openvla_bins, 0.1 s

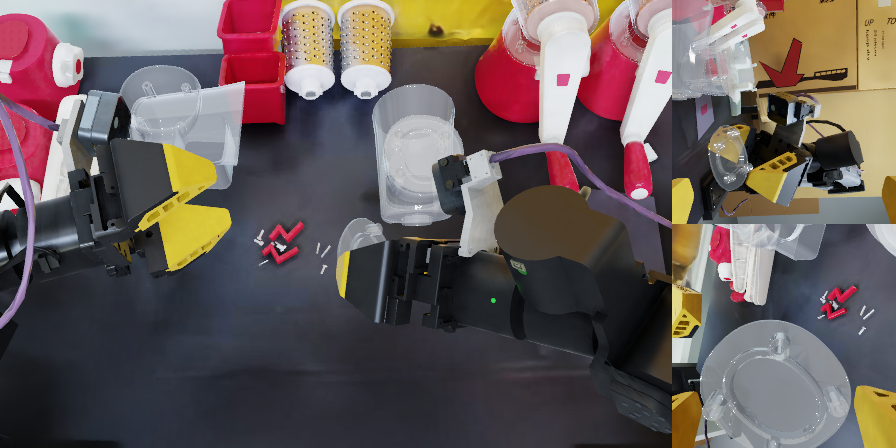R 36 35 596, -77 -15 63, 63 2 78, 76. L -97 -19 545, 96 -26 12, 3 -31 -95, 92. Camera 726, 0 -37 -93

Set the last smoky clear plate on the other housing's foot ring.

133 120 123 130 115 130 158 131 128 127 116 129 129 255
